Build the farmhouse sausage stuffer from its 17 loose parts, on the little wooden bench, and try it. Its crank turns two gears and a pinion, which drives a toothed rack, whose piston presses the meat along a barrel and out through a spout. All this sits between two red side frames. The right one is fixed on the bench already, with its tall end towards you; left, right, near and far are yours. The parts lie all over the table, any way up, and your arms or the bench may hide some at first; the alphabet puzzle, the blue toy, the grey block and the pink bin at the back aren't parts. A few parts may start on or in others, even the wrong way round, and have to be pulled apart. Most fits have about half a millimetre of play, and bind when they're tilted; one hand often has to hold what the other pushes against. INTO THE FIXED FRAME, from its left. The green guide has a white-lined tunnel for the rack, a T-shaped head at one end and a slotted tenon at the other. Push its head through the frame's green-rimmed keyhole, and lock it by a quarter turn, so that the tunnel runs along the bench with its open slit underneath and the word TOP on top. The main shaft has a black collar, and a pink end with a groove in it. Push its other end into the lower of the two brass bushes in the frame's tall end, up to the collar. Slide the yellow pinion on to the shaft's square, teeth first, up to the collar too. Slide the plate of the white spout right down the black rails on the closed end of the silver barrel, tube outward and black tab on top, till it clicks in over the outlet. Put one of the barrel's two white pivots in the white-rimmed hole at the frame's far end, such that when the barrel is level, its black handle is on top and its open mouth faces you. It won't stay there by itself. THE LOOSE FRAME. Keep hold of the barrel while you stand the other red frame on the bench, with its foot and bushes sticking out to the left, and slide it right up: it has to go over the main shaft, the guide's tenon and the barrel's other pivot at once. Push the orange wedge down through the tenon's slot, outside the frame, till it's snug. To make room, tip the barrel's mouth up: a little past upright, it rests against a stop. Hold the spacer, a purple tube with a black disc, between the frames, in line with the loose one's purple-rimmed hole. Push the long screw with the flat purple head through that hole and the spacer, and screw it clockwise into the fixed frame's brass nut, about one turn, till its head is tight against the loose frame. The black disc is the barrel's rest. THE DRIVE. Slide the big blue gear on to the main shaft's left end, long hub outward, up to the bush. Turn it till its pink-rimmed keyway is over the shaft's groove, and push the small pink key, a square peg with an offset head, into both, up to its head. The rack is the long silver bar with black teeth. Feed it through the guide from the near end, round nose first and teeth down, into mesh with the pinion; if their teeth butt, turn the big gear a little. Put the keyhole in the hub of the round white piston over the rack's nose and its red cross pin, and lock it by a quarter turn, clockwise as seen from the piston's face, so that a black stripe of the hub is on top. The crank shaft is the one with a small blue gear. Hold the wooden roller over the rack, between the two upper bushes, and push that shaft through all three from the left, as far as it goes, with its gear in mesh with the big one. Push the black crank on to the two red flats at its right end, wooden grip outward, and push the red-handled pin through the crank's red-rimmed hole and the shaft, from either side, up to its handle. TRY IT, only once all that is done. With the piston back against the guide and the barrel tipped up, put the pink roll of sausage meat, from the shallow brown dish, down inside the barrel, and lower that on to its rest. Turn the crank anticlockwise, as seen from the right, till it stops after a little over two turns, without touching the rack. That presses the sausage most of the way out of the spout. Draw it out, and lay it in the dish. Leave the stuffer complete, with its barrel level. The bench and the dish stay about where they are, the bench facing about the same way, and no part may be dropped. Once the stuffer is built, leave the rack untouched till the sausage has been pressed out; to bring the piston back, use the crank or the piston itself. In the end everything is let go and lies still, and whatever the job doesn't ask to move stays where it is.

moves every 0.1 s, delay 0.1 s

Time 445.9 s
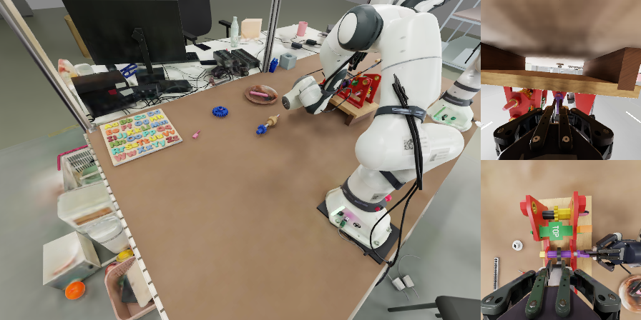C550 R667618516506600499414505450025e778515515 L648638505585501552448510585009e602540402

R500496498497500500500
R500496498497500500500
R500496498497501500500
R500496498497501500500
R500496499
R500496499
R500496499
R500496499
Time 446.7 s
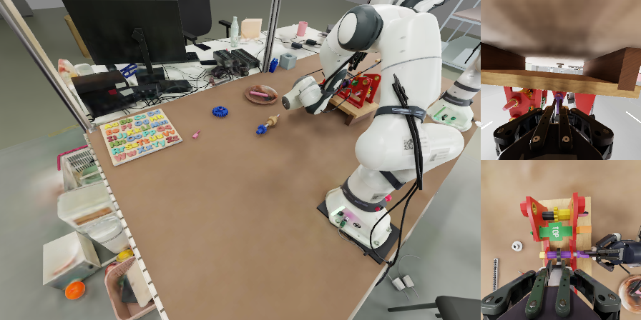C550 R667617516506600497414504450025e778515515 L648638505585501552448510585009e602540402

R499497499 L502500501
R499498499 L504500503
L504500503517500511491
L504500503534500522491
L504500503546501530491
